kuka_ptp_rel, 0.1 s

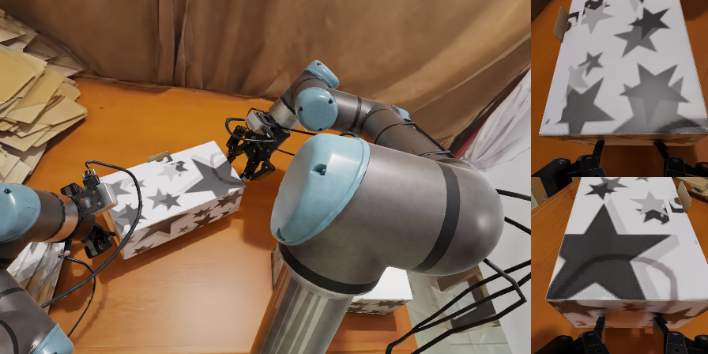R joints 78 -65 93 -94 -64 44, 556 -141 101, -28 50 -82, 87 49 0, 53. L joints 47 -99 150 -171 -84 -156, 405 123 104, 43 -27 -86, -84 -47 -28, 54. Camera 0 2 855, 57 -24 -78, -7 -97 24

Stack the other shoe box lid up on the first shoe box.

R: PTP_REL {A1 -0.78, A2 -1.24, A3 -0.05, A4 1.39, A5 -0.05, A6 -0.19}
R: GRIP(53.0)
L: PTP_REL {A1 -0.62, A2 -1.63, A3 -1.18, A4 2.80, A5 -0.09, A6 -0.03}
L: GRIP(52.8)
